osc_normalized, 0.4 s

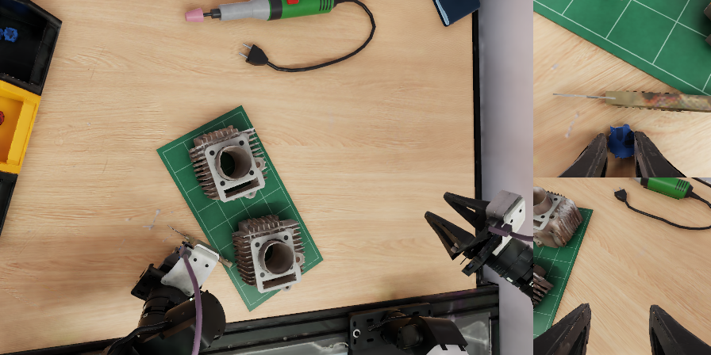R 255 -253 220, 60 48 -64, 63 -78 1, 41. L 175 118 15, 50 -32 -81, -52 -85 1, 18. Camera 306 207 714, 0 -33 -94, -2 -94 33

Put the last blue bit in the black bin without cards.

[0.000, 0.000, 0.000, 0.000, 0.000, 0.000, 0.09, 0.045, 0.031, 0.539, -0.008, -0.001, 0.004, 0.70]
